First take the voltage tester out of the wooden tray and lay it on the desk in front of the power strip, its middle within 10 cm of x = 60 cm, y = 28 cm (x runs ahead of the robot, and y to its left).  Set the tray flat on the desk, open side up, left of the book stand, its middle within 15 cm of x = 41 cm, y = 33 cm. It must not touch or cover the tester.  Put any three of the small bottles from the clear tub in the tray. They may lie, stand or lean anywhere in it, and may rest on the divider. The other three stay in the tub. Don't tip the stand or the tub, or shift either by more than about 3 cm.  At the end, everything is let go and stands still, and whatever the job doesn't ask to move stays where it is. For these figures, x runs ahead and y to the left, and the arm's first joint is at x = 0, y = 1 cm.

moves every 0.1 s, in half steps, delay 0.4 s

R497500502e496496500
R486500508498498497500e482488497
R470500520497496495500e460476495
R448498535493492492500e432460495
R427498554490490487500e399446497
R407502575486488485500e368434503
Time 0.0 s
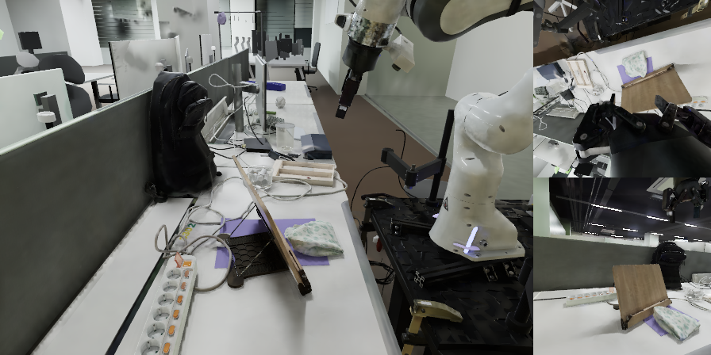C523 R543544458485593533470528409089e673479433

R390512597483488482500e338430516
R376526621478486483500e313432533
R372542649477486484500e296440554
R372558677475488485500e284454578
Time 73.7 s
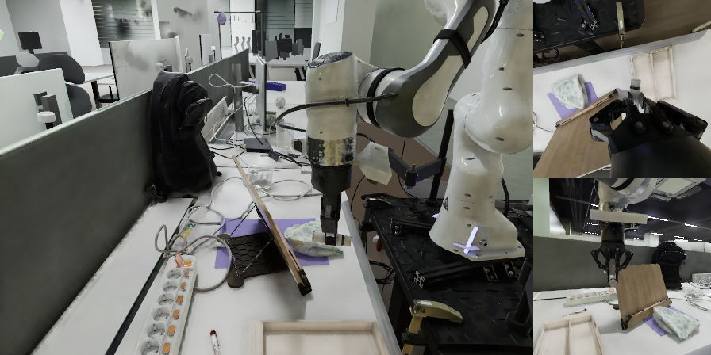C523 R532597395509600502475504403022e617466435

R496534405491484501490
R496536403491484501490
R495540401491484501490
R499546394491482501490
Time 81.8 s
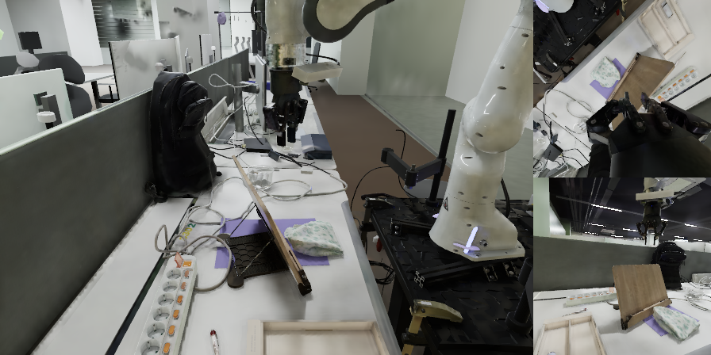C523 R509560450504600499432502427034e624464439

R479486512497502495500
R486494496
R490494494
R492494493
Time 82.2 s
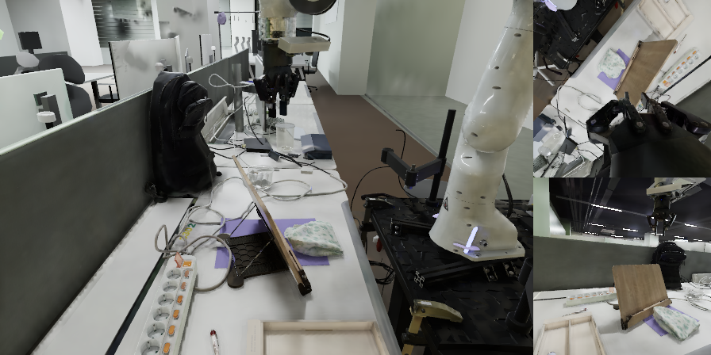C523 R504548467503600499425502434034e620465443

R493494495
R494498497
hold
hold
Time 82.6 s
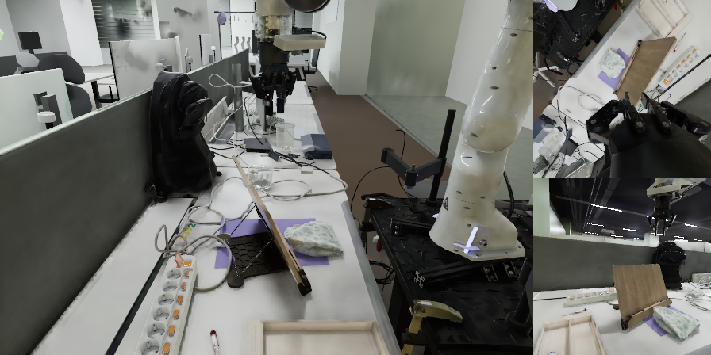C523 R503547467504600498424502435034e617465444

hold
hold
hold
hold
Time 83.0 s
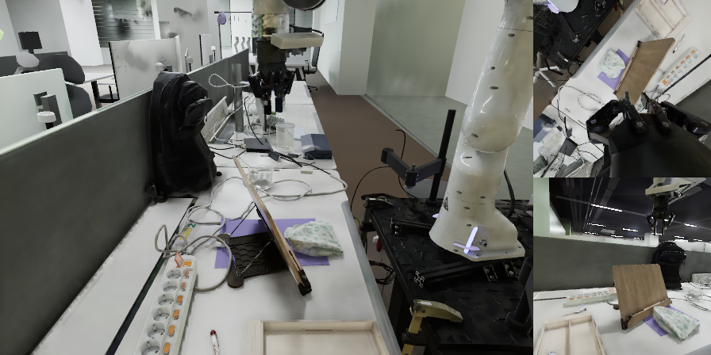C523 R502547467505600498425503434034e616465445

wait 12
R496502509498502501500e498500504
R480510533497508502500e480504517
R454524568495518503500e450510538
R422544613491530505500e417522564
R392572660490540506500e380538593
R374602705490548506500e353558618
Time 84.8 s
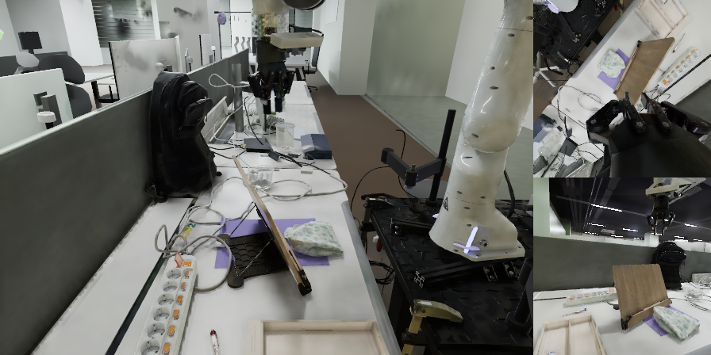C523 R502546468505600498424503435034e615465446

R396588660491536505500e379552598
R403608686493542504500e374572613
R414628714495550503500e377592623
R431598668498538504500e406578597
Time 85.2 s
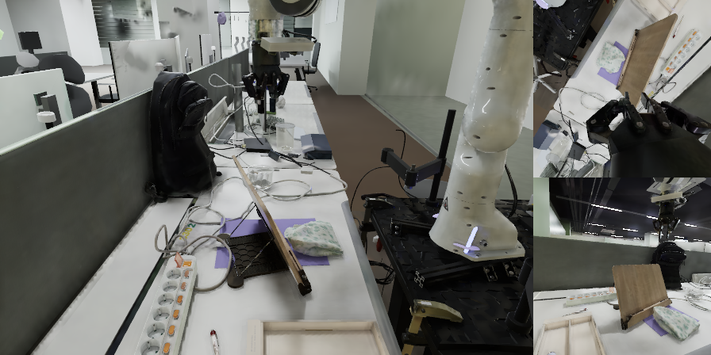C523 R496551484502600495415499447034e609467452

R445628703499544503500e403600612
R463654726503550501500e407622622
R468622676503538501500e426602596
R487646695503540501500e430622603
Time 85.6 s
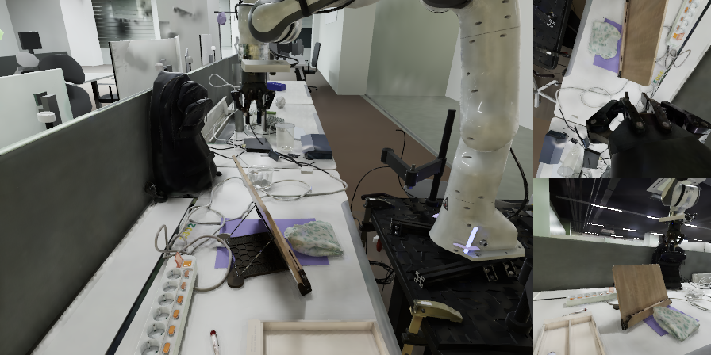C523 R485569516499600492405497469034e592476468

R503660700506542499500e438634603
R520672706508544498500e447646603
R512632652506532499500e460618579
R516624634507528500500e470614568
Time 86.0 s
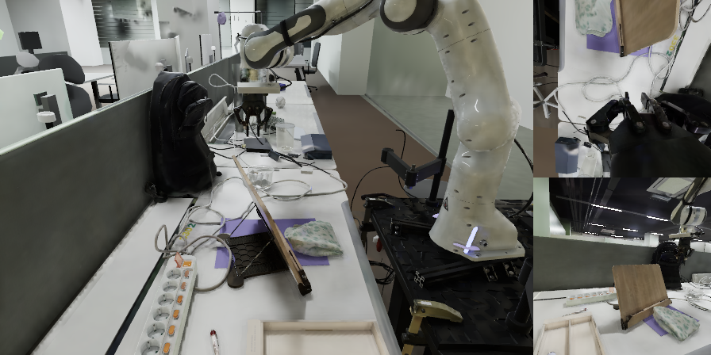C523 R485585540499600493401498487034e583487480

R511600607507524500500e478598554
R507576584507518500500e485578541
R498550557504512502500e489558529
R491530536502508503500
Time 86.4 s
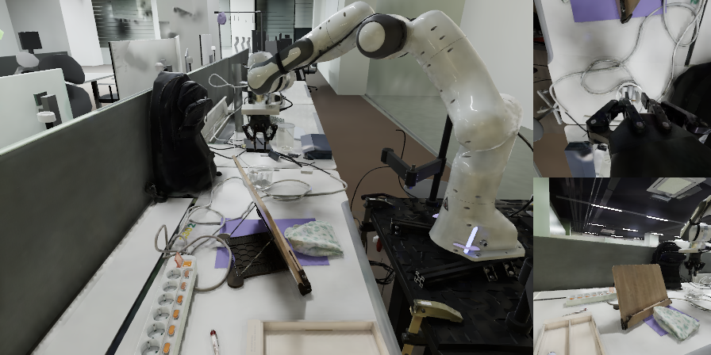C523 R491607566501600496400501506034e577502492

R487516521502504503500
R487510514
R491510512
R492512509
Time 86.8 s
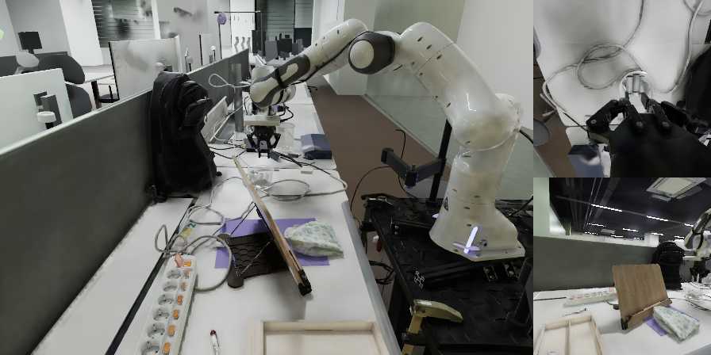C523 R494617576502600499401502514034e575511497

R493514508
R495512507
R496508505
R498502504
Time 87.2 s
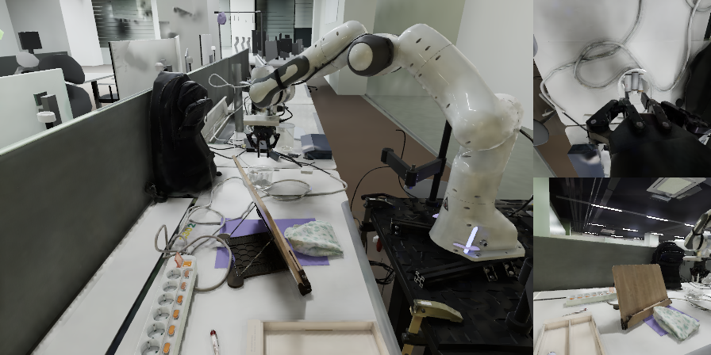C523 R493617577501600499401501515034e575513498

hold
R499496498
R498496497
R500498496
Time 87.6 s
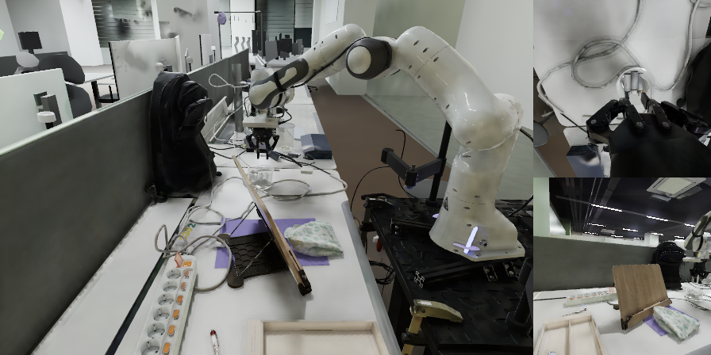C523 R493619578501600500401501515034e574514498

R500498496
hold
hold
hold
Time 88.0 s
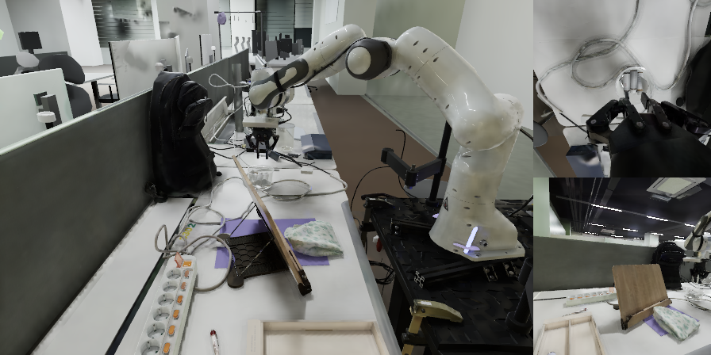C523 R492618579501600500401501515034e574515499

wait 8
R495522480500498500466
R488546463500496500466
R483560452500494500470
R485578455502494499479
R486590464502494499489
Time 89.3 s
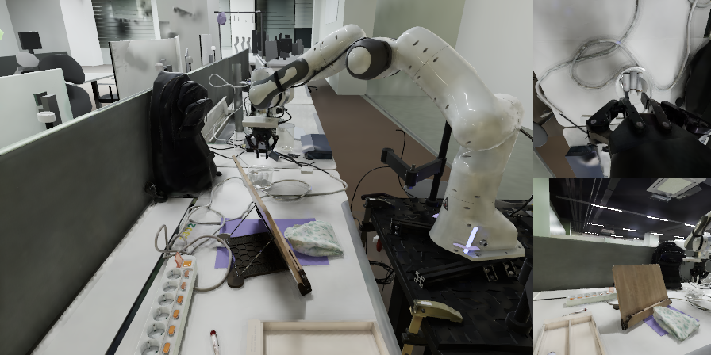C523 R492619578500600499401500515031e574515499

R489592477
R494580490
R496566500
R497554506
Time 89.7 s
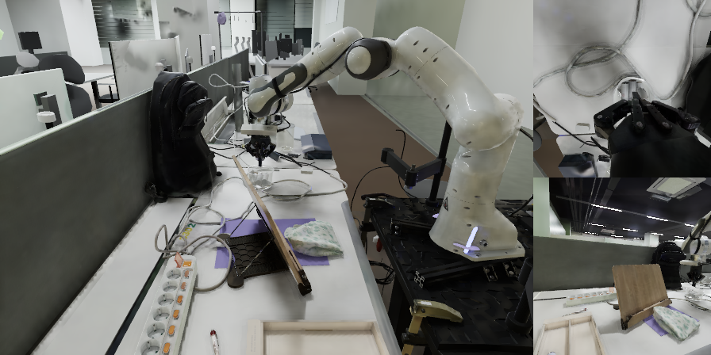C523 R490626572500600498401500513001e573515498

R496546509
R494546510
R493548511
R493540511
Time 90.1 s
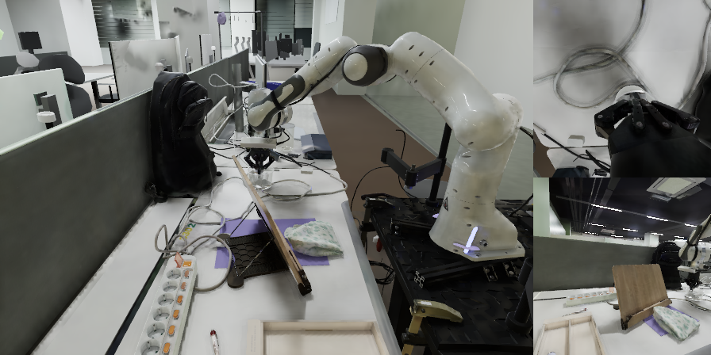C523 R489637569500600498401500511000e571519498

R493540511
R494538510
R494534510
R494492510
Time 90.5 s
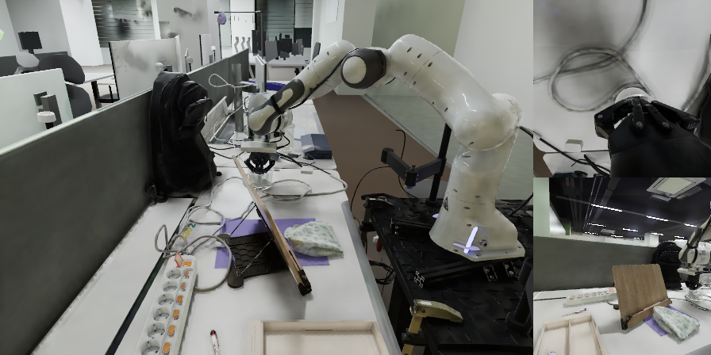C523 R489640568500600498401500511000e571521498

R494452510
R499420526
R504392539
R513390566
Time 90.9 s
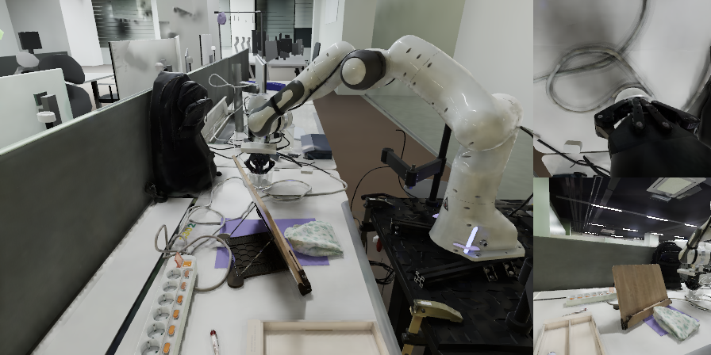C523 R489641569500600498401500512000e571521499

R521400587
R519438572
R512474549500496496500
R504504523500494496500
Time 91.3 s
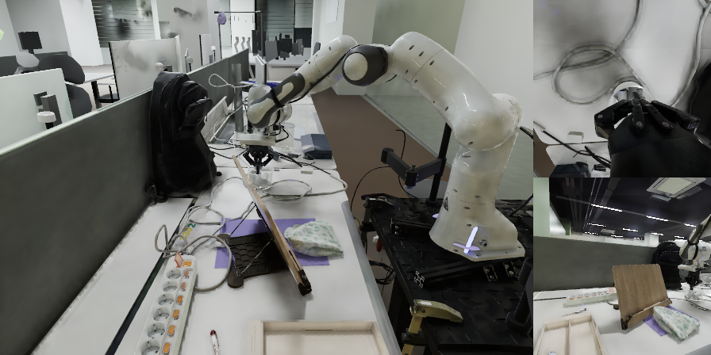C523 R488628573498600499401498513000e572519499

R496518509500494496500
R494520506500492496500
R494516506501492495500
R493508508502494496500
